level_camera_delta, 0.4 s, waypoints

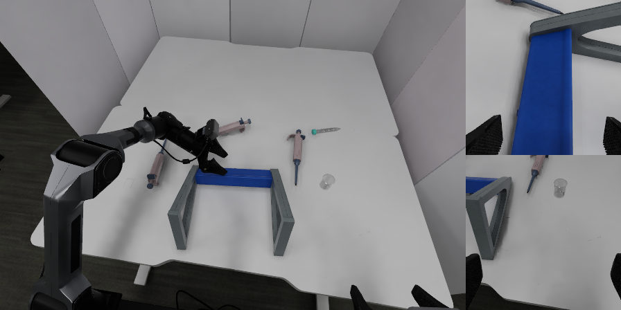R 264 462 35, 0 56 83, 100 -1 0, 101. L -31 621 411, 75 65 -15, 0 -23 -97, 76. Camera 710, 0 82 58, 100 0 0

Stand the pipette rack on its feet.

L526556497495505498499
